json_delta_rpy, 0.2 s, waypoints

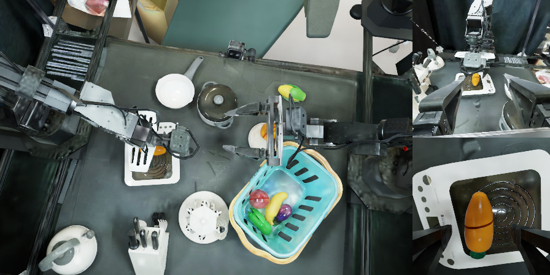R 37 -179 70, 0 2 -100, 100 6 0, 64. L -5 18 209, 11 -99 -4, -99 -11 9, 64. Camera 159 -2 787, -24 -4 -97, -16 99 -1

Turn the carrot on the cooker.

{"right": {"position": {"x": -1.9, "y": -6.8, "z": -14.9}, "rotation": {"roll": -1.3, "pitch": 0.1, "yaw": 0.3}}}
